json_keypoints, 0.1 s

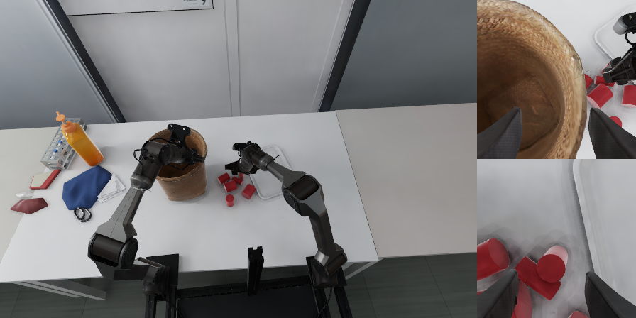R 410 -28 68, 24 15 -96, 6 -99 -14, 54. L 351 160 300, 53 -21 -82, -36 -93 1, 54. Camera -192 -12 1057, 56 0 -83, -4 -100 -3
{"right": {"points": [381.1, -45.7, 182.7, 407.9, 8.8, 72.8, 412.3, -64.5, 62.5]}, "left": {"points": [286.8, 185.8, 398.0, 337.7, 125.8, 300.2, 364.2, 194.5, 299.6]}}

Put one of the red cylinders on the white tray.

{"right": {"points": [382.6, -45.7, 180.1, 408.9, 4.6, 69.4, 412.7, -60.1, 60.3]}, "left": {"points": [287.1, 185.6, 397.9, 337.6, 125.1, 300.1, 364.5, 194.8, 299.4]}}
